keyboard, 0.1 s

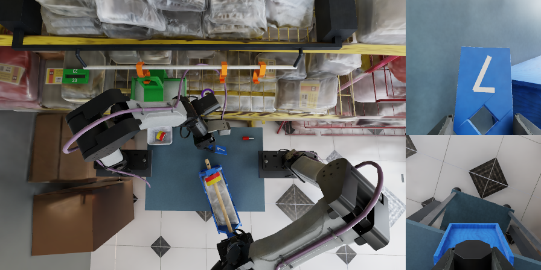R 93 673 -265, 9 97 -24, -95 0 -33, 22. L 20 758 55, 42 73 -53, 14 -64 -76, 39. Camera 775, -2 99 13, 100 2 0

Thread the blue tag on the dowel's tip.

R> x2 L> a4 r7 w1 k5 q7 j6 x39
